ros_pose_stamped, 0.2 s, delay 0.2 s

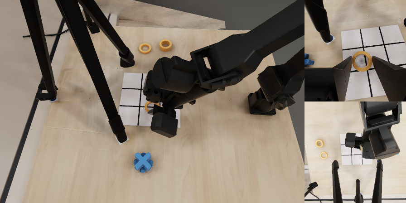R 311 42 44, 57 -6 -82, -10 -100 0, 36. Camera 295 285 544, 3 -46 -89, -100 -7 0
pose: {position: {x: 0.3108, y: 0.0420, z: 0.0440}, orientation: {x: 0.953, y: -0.047, z: 0.299, w: 0.014}}
gripper: {position: 0.0363}

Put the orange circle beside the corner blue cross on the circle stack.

pose: {position: {x: 0.2991, y: -0.0691, z: 0.0613}, orientation: {x: 0.953, y: -0.043, z: 0.298, w: 0.016}}
gripper: {position: 0.0000}
